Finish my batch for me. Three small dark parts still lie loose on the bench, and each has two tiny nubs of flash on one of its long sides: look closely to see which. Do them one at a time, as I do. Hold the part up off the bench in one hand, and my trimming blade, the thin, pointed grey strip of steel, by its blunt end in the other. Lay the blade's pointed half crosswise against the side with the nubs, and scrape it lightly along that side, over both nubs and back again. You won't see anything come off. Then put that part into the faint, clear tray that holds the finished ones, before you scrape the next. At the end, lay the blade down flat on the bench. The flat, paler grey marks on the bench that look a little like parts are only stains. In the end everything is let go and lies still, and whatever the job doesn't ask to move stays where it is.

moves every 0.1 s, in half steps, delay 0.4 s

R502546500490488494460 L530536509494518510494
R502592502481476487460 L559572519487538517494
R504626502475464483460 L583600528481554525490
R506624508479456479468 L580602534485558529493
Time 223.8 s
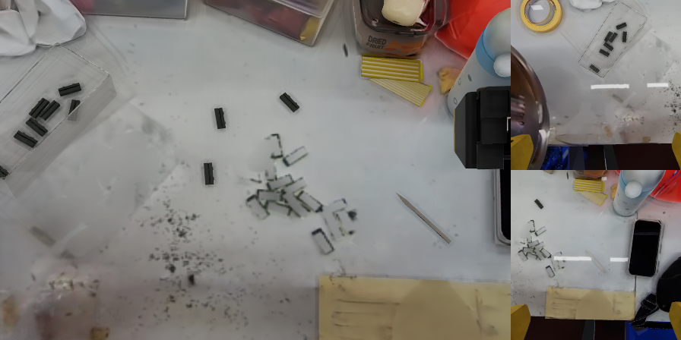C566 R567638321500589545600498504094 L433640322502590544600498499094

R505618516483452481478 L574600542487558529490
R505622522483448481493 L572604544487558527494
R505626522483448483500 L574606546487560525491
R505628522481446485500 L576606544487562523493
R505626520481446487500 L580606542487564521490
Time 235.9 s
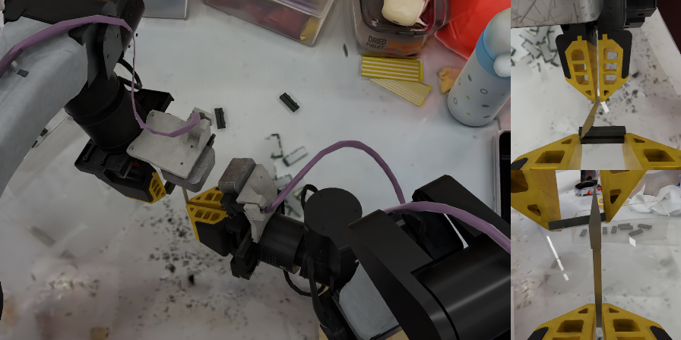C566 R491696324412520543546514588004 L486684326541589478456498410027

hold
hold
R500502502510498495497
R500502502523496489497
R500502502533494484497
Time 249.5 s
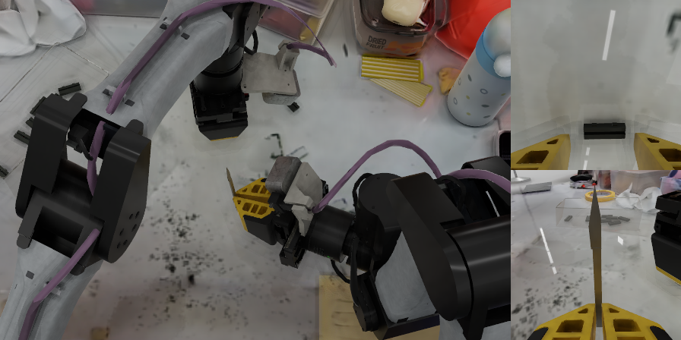C566 R505700329412520543544501590004 L500713361501600499517499401043

hold
hold
L500506498
L500510498
L500510498
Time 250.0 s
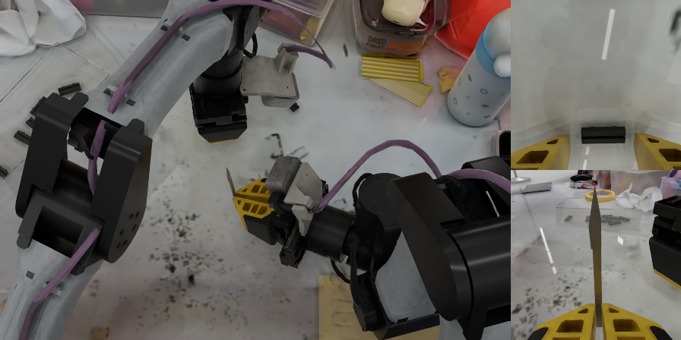C566 R505700329412520543544501590004 L500714361500600498517498401043

L500506500
L500504500500498502460
L500504500500498502460
L498504498498500502473
L498504498498500502473
L500504498498500500473
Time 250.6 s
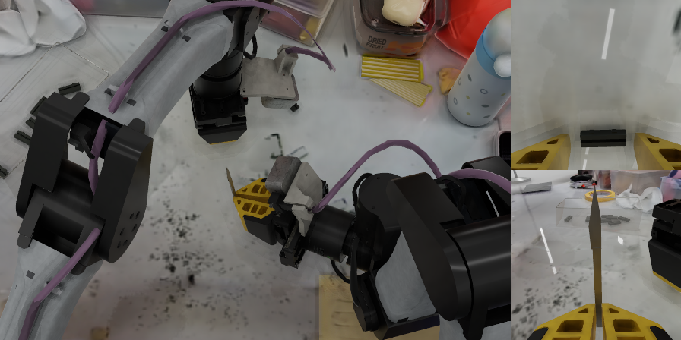C566 R505700329412520543544501590004 L499715361500600498517498401035

L493468484496506496490
L488432469495514490490
L473412439491528480490
L468390414490540467490
L464372414496548454490
L472368426503550444490
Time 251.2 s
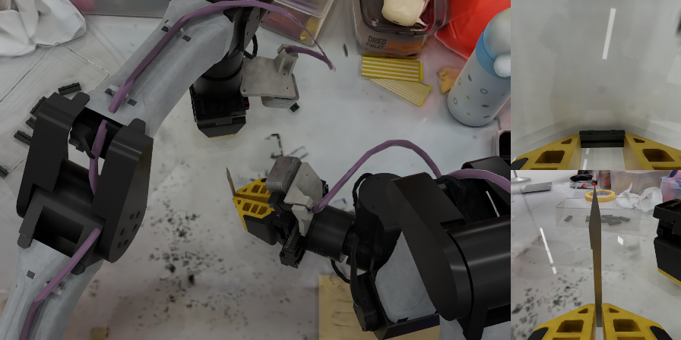C566 R505700329412520543544501590004 L499715361500600498516498401027

R465484480518498493497 L478378425507554440490
R430468458537494484497 L482390419507556440490
R410460467541492482497 L482396411507556440490
R414462492537498484497 L481394409509556438490
R457486518521506489497 L491414431508542452490
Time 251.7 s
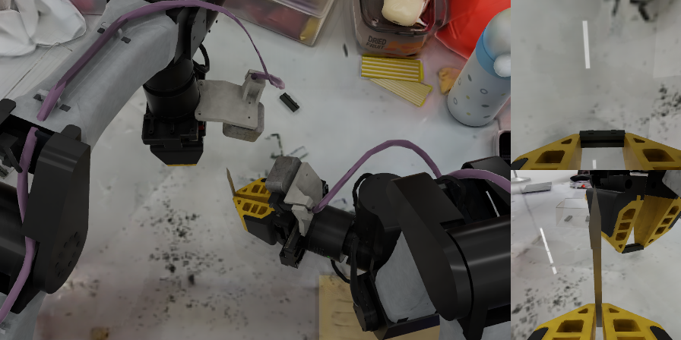C566 R505700329412520543544500590004 L489701343513598485494486401027

R487504521508510490497 L504438458508528466490
R503512510500508494497 L515458479507518478490
R502510504498506496497 L515470485505510484490
R500508500 L513472485503506486490
R500508498 L511472487503504486490
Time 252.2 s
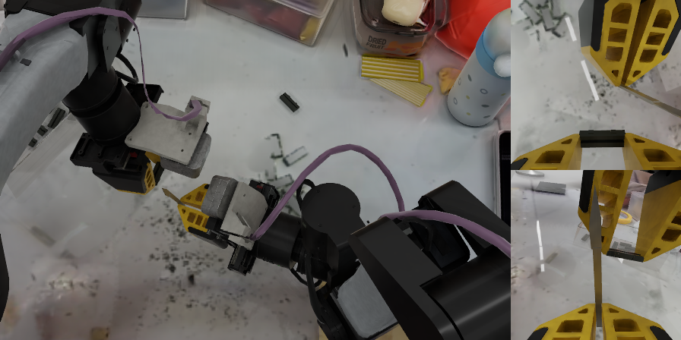C566 R489692324410517541537478590004 L482687330534592480466492406027

R500506496 L509472488502502490490
R500506496 L506476492504502492490
R500506496 L504486496
R500504496
R500504496
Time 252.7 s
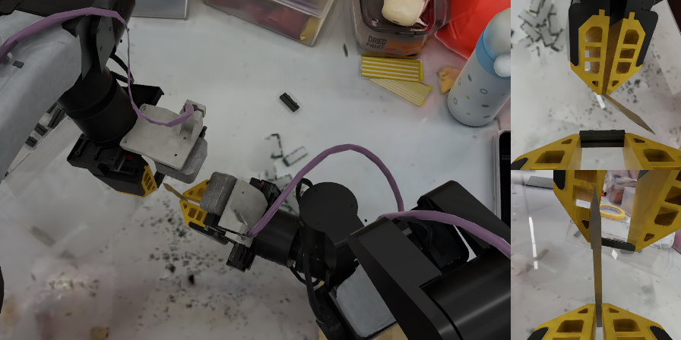C566 R490693326412518544540477589004 L484685328539590479460496408027

R500504496 L498504500
L498504500
L498504502
hold
hold
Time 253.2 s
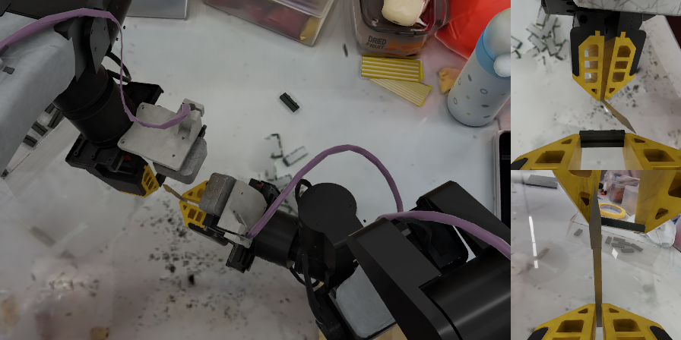C566 R490694325412519544540477589004 L484682327541589480459499409027

hold
L504502500
L508502498500502502490
L510502497
L510502497500504502490
L508502496
L506502498
L506502498500502502490
L508502498
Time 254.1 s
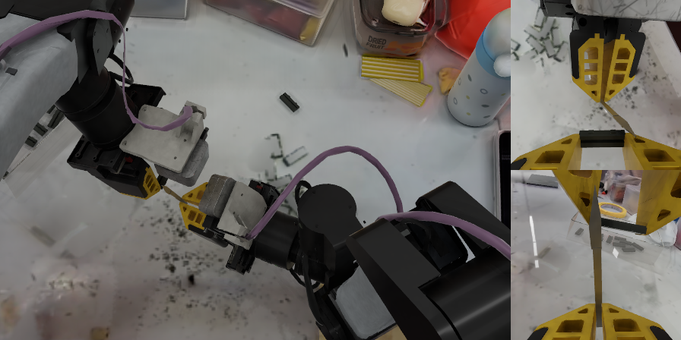C566 R490694325412519544539478589004 L485682327541589479458498409027

L508502498
L506502498
L506502498
L506500498
L506500498
R500500500 L500500500
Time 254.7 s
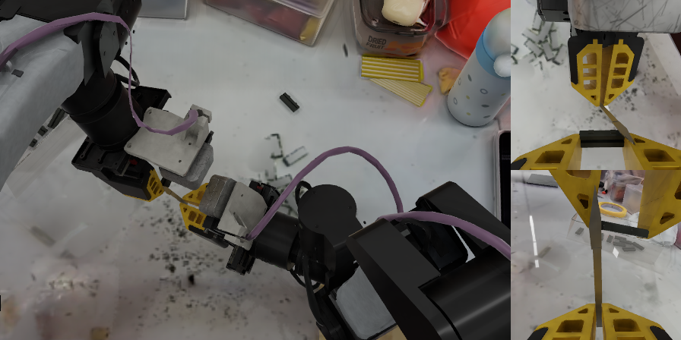C566 R490694325412519544540478589004 L486683326540589479457498410027

hold
hold
hold
R500500500488502505497
R500500500475504511497 L502500500
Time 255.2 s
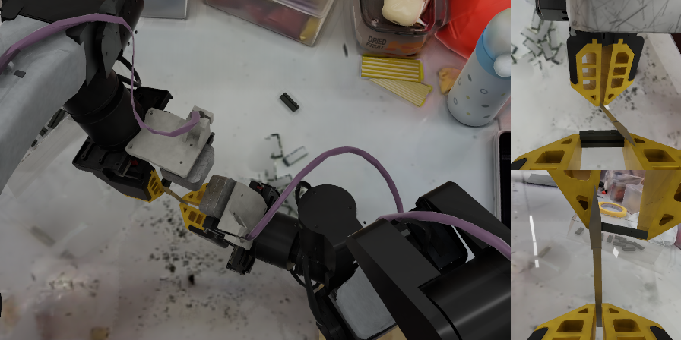C566 R490694325412519544540478589004 L486683326539589479457498410027

R500500500465506516497
R500500502459508520497
R500500502455508522497
R500500502453510522497
R500498502453510522497
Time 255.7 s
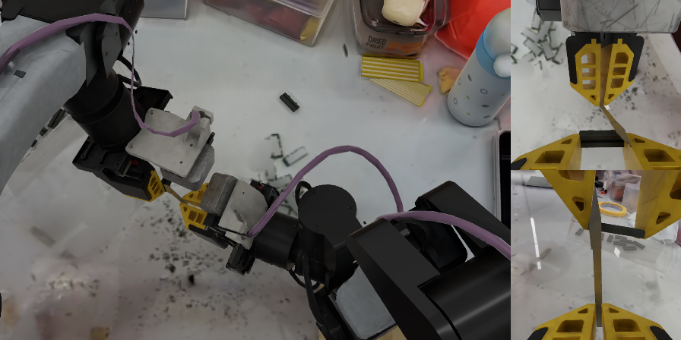C566 R490694325412519544541483590004 L486683326540589479457498410027

R500498504453510522497
R500498502465506516497
R500498504477504511497
R500498504486502505497
R500498504492502504497
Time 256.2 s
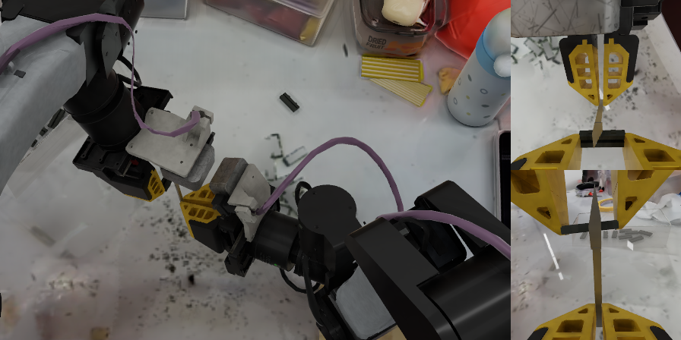C566 R490694325412520543546510588004 L486683326540589479457498410027

R502498504494502502497
R502498504
R502498504
R500498504
R500496504
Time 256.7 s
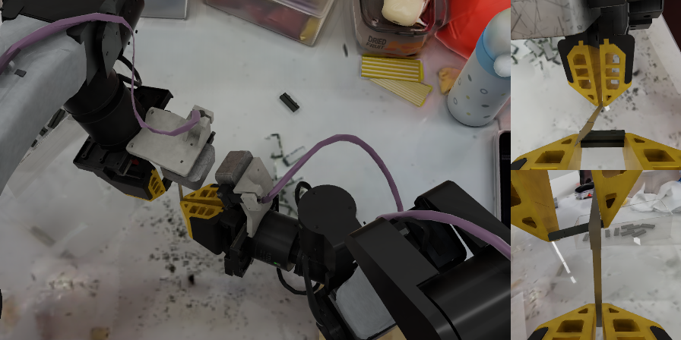C566 R490694325412520543547522586004 L486683326540589479457498410027

R500496504
R500496504
R500496504
R498496502
R500496502
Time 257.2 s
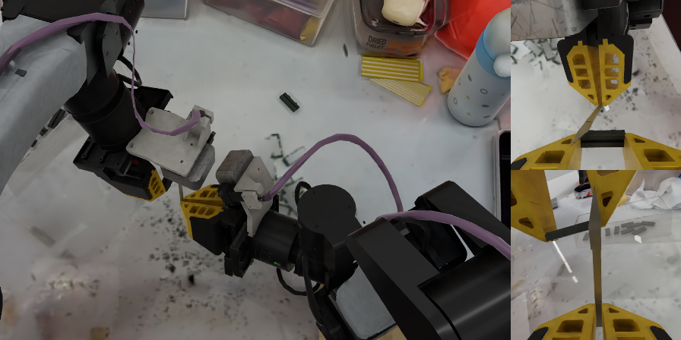C566 R490695324412520543547524585004 L486683326540589479457498410027

R500496500
R500496502
R498496500
hold
hold
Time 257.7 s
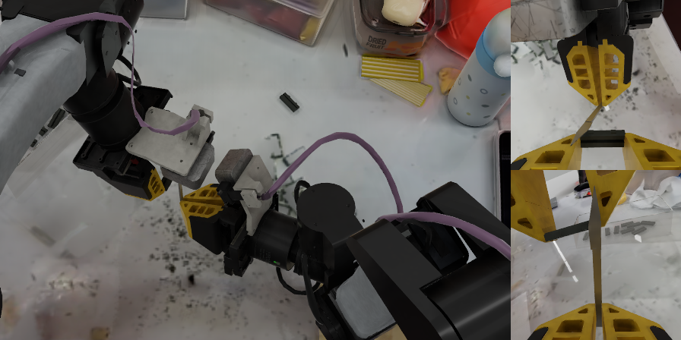C566 R490695325412521543547524585004 L486683326540589479457498410027

R500496502
R500496502
R500496502
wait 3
R500498500512498497497
R500496500522496491497
R500498500533494486497
R500498500539492484497
R500498500541492482497 L502498504
R498498498541492482497 L502500506
R496498496543490480497 L502500506
R496498492543488480497 L502500506
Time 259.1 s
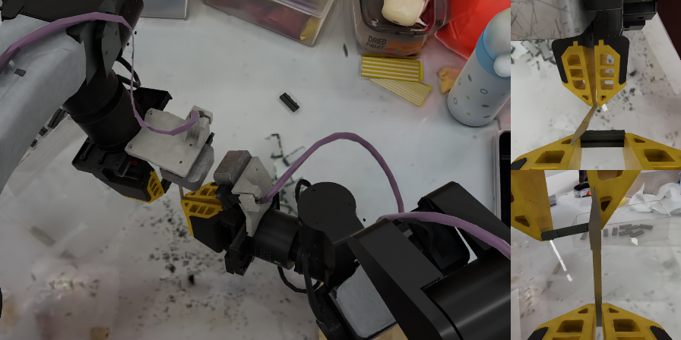C566 R490694325412521544547516587004 L486683326539589478457497410027

R495498490543488480497 L502500506
R495500490543486480497 L502500506
R495502490531488486497 L502500506
R493502488520490491497 L502500506
R493504488512492495497 L502500506
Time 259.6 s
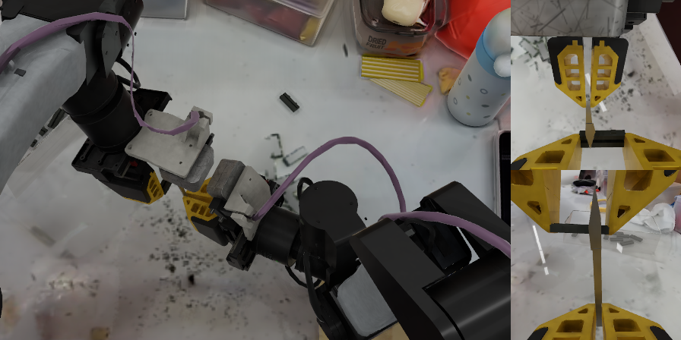C566 R491694327413520546545491589004 L486683325539589477457496410027

R493504486506492496497 L502500506
R493504486504492496497 L502500504
R493506486504494498497 L500500504
R493506486502494498497
R493506486500494498497
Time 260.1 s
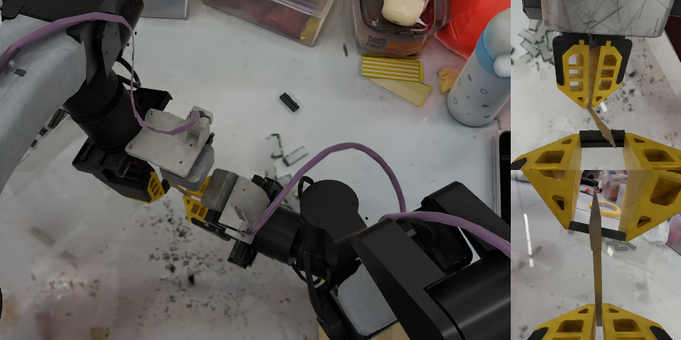C566 R491693327413519546541476588004 L486683325540589478457497410027

R497506488
R499506490
R498506492
R500508494
R500508496
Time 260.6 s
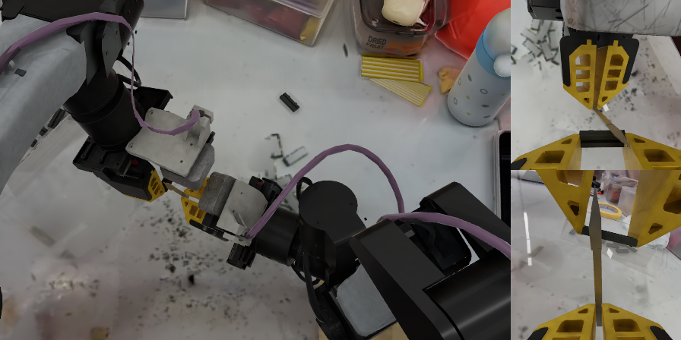C566 R490693326413519545540473588004 L486683326540589478457497410027

R502506496
R502506498
R502506498
R504504502
R514504497494502502497 L490500505500496500490
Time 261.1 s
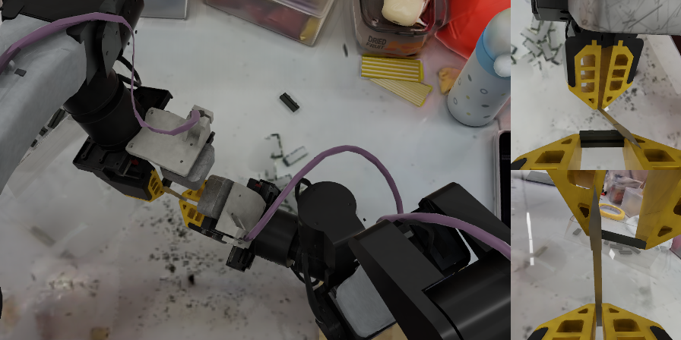C566 R490693325412519544538472588004 L486683326540589478457498410027

R524504491490504503497 L482500509500492500490
R557510491480506509497 L446514533503492510490
R584508498471510517497 L409530554509494522490
R604504507467512522497 L378544574512494535490
R604502503465510524497 L362562579512498545490
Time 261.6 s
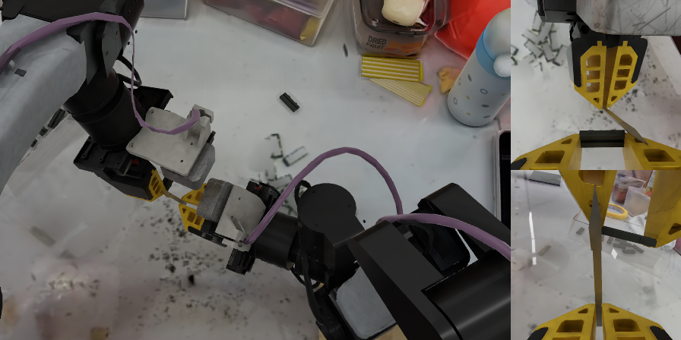C566 R490694324412520542537474589004 L487683326541589479457498410027

R566500497475504519497 L358570577512502549490
R530498494485498513497 L354568575513504551490
R502494492494496510497 L352564577513502553490
R502496498496498506497 L350562577515502555490
R506496502 L350564577513502553490
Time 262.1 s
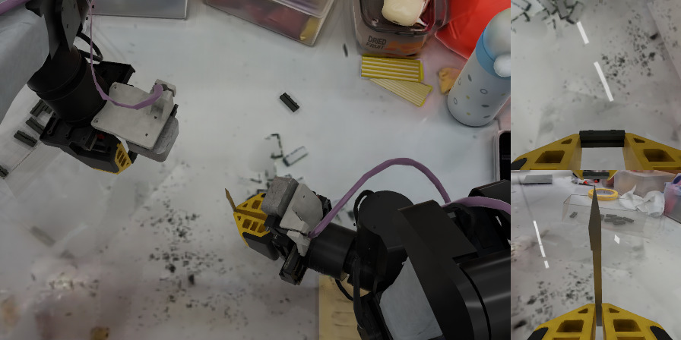C566 R507698323414522545545494589004 L474686337536592486462501408027

R506496504 L348566574511502553490
R508498506 L381550552506502542490
R506498506 L414534528502502532490
R506500506 L446520507499502524490
R504500504 L456514502497500520490
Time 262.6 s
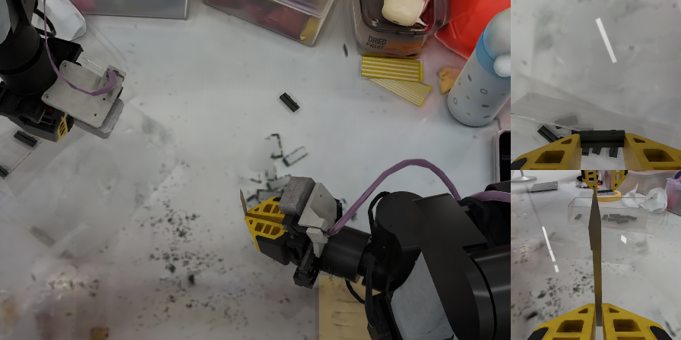C566 R508698322411520542543500590004 L453695351516599496462502408027

L460514500497500520490
L462514500497500518490
L468514498497500516490
L474512499495498512490
L480508497498498508490
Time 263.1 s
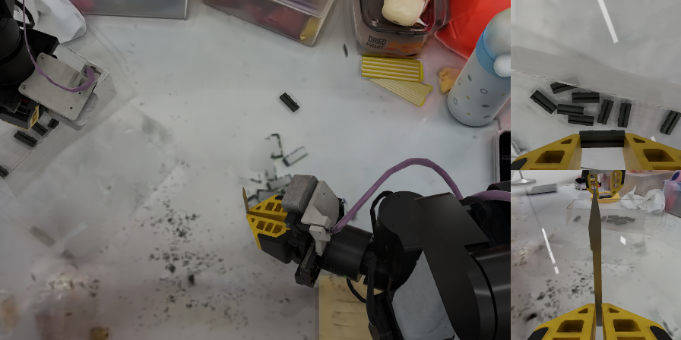C566 R509697322412519543544501590004 L445699356507600499461502408027

L488504497
L494500496
hold
hold
L502500496
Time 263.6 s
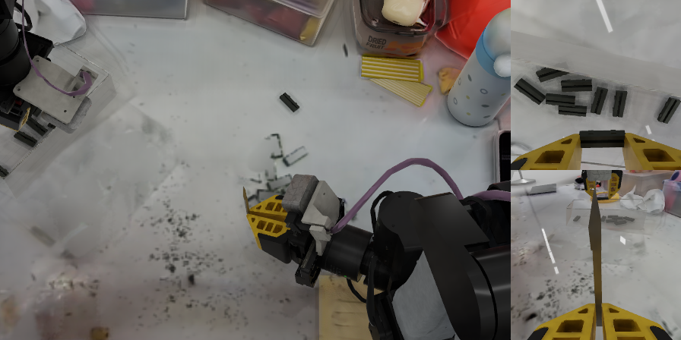C566 R509697322412519543544501590004 L441701357500600498461498408027

hold
hold
hold
hold
L502496502
L502496502
